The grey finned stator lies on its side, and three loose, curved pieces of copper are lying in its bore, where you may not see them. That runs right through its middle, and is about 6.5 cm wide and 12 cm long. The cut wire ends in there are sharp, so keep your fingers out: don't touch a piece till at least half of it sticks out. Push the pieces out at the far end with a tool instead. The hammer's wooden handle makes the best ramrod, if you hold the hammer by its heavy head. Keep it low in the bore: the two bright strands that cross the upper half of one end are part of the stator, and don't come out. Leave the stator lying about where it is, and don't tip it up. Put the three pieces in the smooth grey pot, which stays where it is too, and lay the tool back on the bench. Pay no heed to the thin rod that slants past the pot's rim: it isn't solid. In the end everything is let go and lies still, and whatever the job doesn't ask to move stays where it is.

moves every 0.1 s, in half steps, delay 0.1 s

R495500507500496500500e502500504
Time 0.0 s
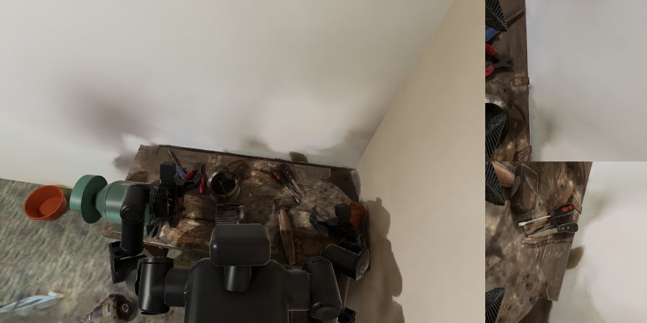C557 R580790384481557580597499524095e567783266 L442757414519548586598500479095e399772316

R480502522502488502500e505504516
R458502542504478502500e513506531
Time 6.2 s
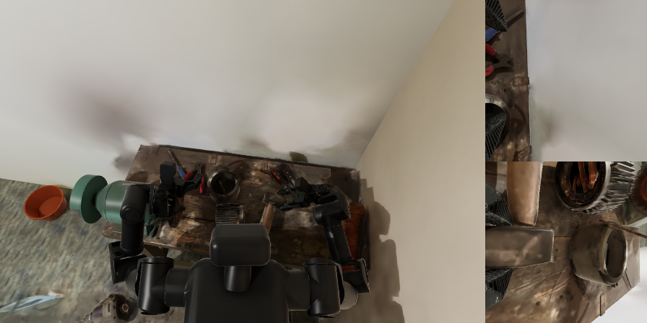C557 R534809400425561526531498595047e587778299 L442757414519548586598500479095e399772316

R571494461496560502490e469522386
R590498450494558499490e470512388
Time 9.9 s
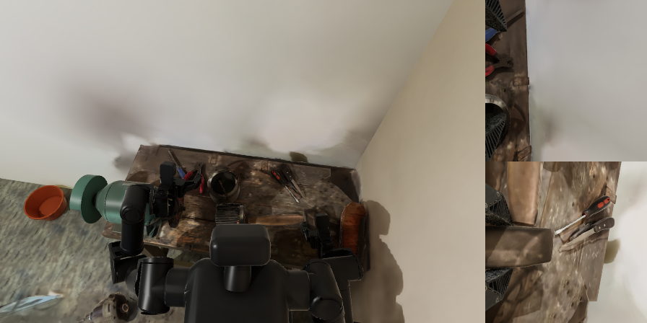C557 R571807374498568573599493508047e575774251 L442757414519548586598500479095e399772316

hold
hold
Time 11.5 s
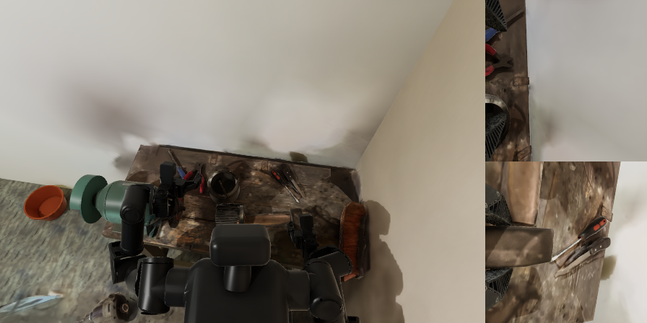C557 R556806374498567574599493508047e574776254 L442757414519548586598500479095e399772316

R502504500
hold
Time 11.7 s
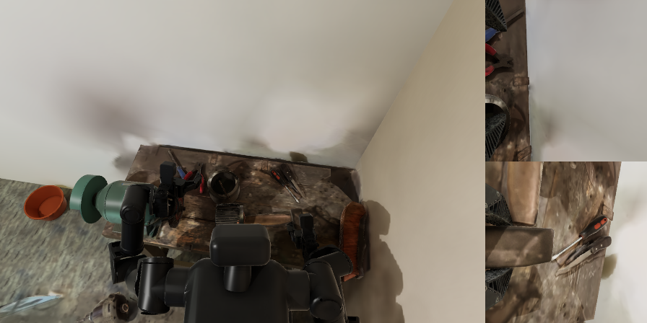C557 R557806374499568574599493508047e574776254 L442757414519548586598500479095e399772316

hold
hold
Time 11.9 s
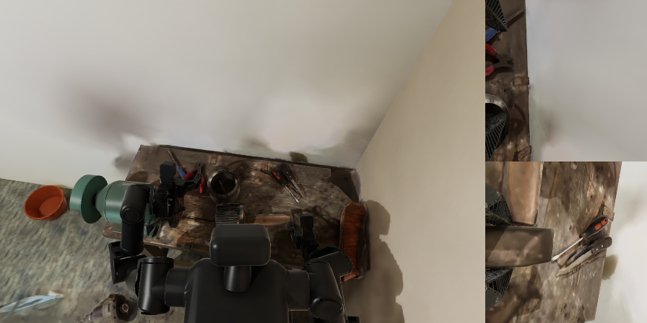C557 R557806374498568574599493508047e574776254 L442757414519548586598500479095e399772316

hold
R488502499500502502490 L514516475494500501490
R474504496 L525530447490500503489
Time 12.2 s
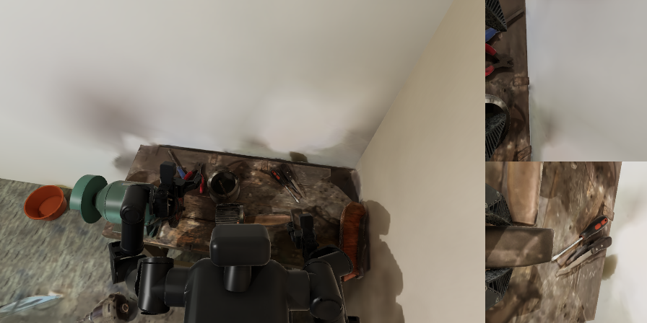C557 R557806374499568574599493508047e573776254 L442757412518549585598499479094e398772315

R460504498 L544554414482502506472e447480447
R460500500e507504511 L556568392476502504477e442474441
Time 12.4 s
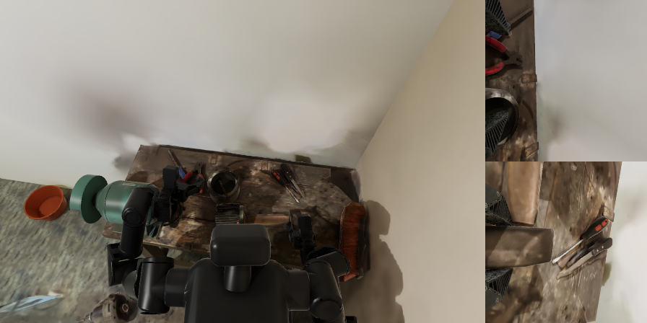C557 R554807373499568574600494507047e572776254 L445760407518552584598499480086e395771312

R460498502e512504517 L553582381472502507465
R462500503 L547586381474502506476
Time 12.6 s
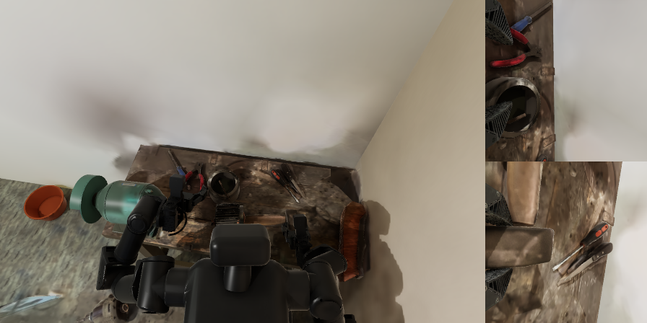C557 R550807373499568573600494507047e572777255 L450767396517559579598499480067e390769306

R462500501 L526596387476504506479e476492416
R460500500 L506604391476506504489e472484390
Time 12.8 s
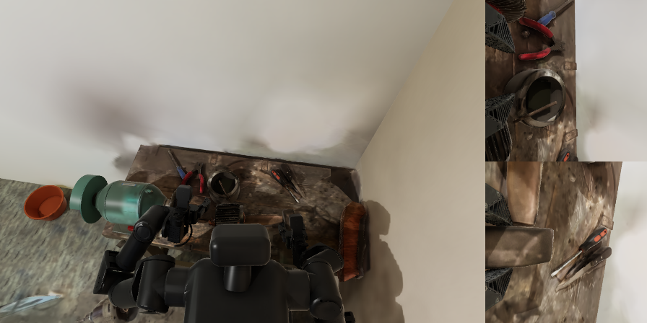C557 R547807374499568574600494507047e572777256 L454775385516565574598500480050e389769300

R460500500e508506517 L482610393476506506489
R460500500e514504521 L474612396476506506493
